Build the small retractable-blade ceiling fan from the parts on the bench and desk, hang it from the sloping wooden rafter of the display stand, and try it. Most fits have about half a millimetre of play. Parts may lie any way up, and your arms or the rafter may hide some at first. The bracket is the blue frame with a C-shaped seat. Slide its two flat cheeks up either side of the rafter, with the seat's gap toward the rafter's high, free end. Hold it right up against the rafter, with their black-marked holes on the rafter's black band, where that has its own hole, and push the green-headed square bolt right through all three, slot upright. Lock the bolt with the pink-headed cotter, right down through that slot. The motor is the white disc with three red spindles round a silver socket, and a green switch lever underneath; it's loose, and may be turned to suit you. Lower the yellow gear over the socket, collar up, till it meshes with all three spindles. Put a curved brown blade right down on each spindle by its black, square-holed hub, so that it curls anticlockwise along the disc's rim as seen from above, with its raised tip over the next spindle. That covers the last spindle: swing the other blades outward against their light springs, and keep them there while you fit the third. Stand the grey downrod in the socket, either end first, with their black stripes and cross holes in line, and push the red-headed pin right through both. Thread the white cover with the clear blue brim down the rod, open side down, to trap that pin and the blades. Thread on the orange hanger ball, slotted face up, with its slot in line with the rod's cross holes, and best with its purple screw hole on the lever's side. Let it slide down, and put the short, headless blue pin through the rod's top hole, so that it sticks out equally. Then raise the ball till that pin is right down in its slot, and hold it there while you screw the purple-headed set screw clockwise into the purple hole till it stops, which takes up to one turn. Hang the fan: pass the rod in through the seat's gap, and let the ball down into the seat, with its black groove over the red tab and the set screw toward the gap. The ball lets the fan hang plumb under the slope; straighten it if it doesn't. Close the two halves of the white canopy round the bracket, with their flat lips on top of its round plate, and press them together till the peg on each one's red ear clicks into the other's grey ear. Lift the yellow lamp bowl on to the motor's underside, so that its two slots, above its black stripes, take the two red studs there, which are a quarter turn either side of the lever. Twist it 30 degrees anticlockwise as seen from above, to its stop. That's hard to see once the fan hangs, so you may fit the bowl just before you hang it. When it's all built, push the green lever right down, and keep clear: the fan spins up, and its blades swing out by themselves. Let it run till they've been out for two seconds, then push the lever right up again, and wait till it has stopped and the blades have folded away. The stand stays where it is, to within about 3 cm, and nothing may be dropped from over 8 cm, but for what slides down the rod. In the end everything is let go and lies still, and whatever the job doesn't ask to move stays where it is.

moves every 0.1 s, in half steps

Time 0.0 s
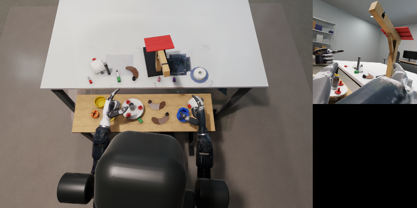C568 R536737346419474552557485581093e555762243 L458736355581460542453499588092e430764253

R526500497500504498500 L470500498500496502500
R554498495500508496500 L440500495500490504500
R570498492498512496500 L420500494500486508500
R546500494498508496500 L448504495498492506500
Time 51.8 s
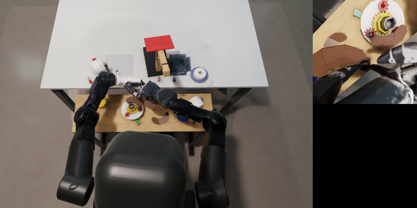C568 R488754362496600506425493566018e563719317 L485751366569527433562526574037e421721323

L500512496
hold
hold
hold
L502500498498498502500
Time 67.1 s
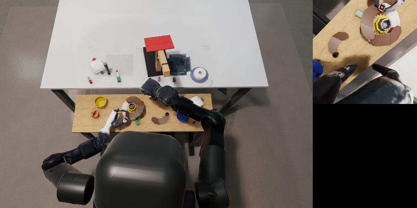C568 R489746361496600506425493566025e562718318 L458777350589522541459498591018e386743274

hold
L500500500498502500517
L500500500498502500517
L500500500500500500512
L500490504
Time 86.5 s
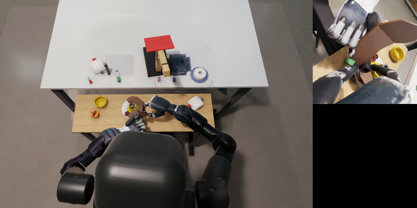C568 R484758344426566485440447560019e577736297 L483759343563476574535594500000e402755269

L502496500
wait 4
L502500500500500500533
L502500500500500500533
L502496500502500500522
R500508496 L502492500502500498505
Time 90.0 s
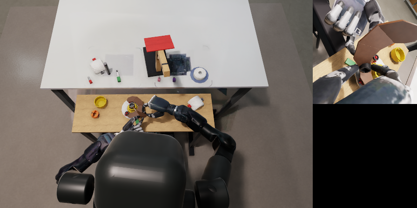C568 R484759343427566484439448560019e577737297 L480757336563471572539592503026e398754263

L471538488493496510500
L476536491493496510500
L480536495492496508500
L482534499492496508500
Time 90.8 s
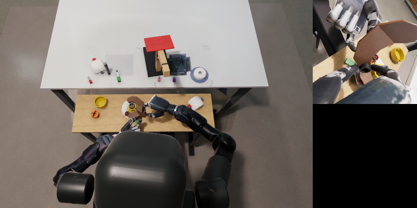C568 R484759344427566484440448560019e577737297 L478759335563473573537593502026e396753261

L492516498496498504500
L496508498
L498506500
hold
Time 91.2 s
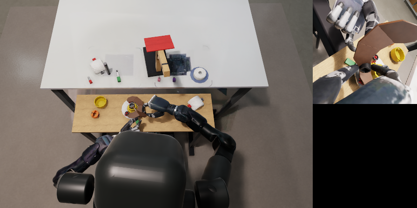C568 R484759344427566484440448560019e577737297 L477761334563475573536593501026e395753260

hold
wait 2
L472488503506498508500
L446476509511496515500
L429470512515494519500
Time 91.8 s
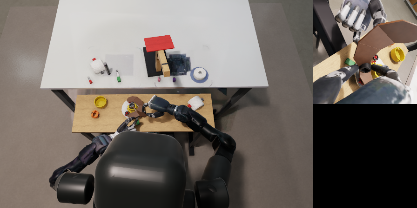C568 R484759344427566484440448560019e577736297 L471759336563476574530595506026e391751260

L426468510517494521500
Re509486510 L426468508517494521500
Re509484512 L436472505515494519500
R477494485500506506490 L444476505513494519500
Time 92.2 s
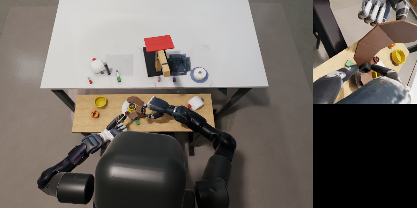C568 R483758343426566484440447560019e576736297 L458753338563476574517597518026e383744258

R455488474501514516490 L450478503513494519500
R435492451499512520490 L448476503515494519500
R450502455495504514490 L466486500509496514500
R450498457495506514490 L468486502509496514500
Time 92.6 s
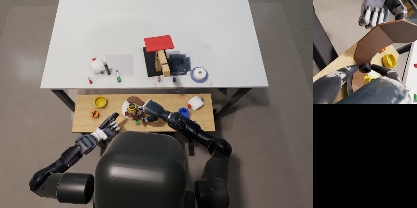C568 R474756338419559491450441564019e572743292 L450749339563477574505596526026e377740257

R442496457499512516490 L464482502513496517500
R433494447497512518490 L456478504515494519500
R450496457495504514490 L450478505517494523500
R475500475496500508490 L444476505521492527500
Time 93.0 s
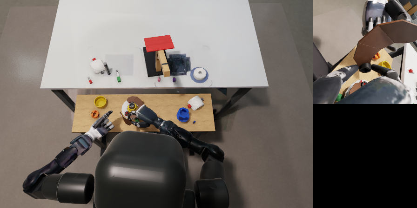C568 R465754332414551496460438567019e566749287 L441745341563477574490592538026e373736255

R491502490 L442478505524490529500
R498502494 L446480503522492529500
R498504496 L452482503521492527500
R498504496 L454482502521492527500e491488476
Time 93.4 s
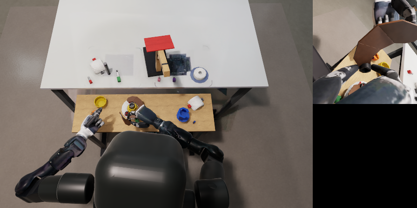C568 R465754332414551497461437567019e565749286 L430740342563477574469580551026e370731251

R498502496 L458486502521490527500
L462490502519492527500
L466494504519492527500
L462496506521490527500
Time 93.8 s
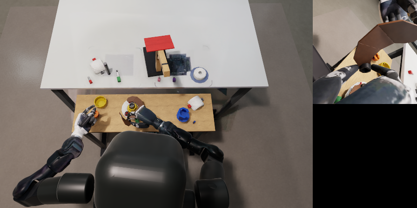C568 R464755332414551497461437567019e565749286 L423737344563477574451562561027e369731248

L466498506521490527500
L468500506519490527500
L472502507519492525500
L472504507521492525500
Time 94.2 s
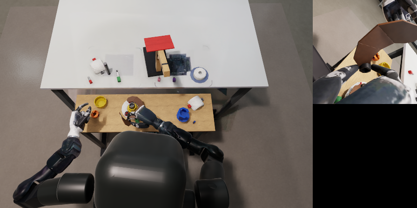C568 R464755332414551497461438567019e565749286 L416735345563478574436539566027e370731246

L472506507521490525500
L472508507521490525500
L474510507521490525500
L472510509519490525500e529532486
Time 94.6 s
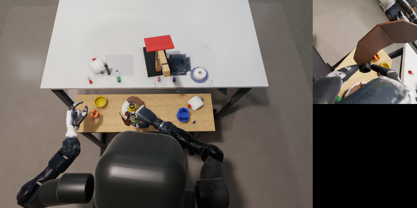C568 R464755332414551497461438567019e565749286 L411735347563478575426514566027e372734244

L471510512519490525500e533536486
L467512512519488523500
L478512507511492511500
L482504507506496508500
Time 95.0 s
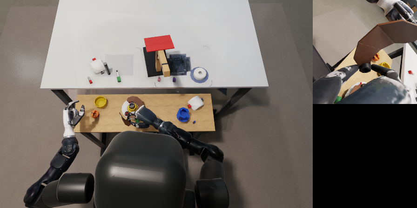C568 R464755332414551497461438567019e565749286 L406737348561478576422497562027e377739243

L484496507508498508500e522520495
L482496509508496508500e526524495
L482500507506496506500
L486502507504498506500
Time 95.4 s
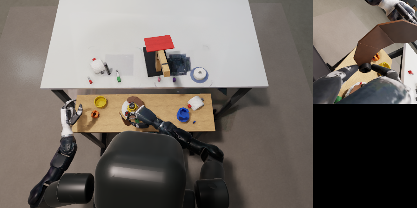C568 R464755332414551497461438567019e565749286 L402736350562478576421489561027e380741242

L486496507506498506500e520518499
L486496507506498506500e524522499
L488500505504496502500
L496502504
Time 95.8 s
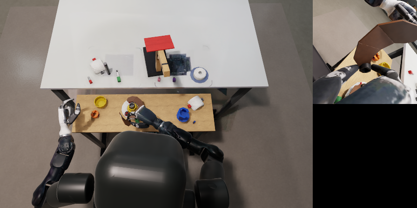C568 R464755332414551497461438567019e565749286 L400736350561478576421484559027e382743242

L500498502
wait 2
L527502489489504489500
L555504473479508479500
L543502474485506485500
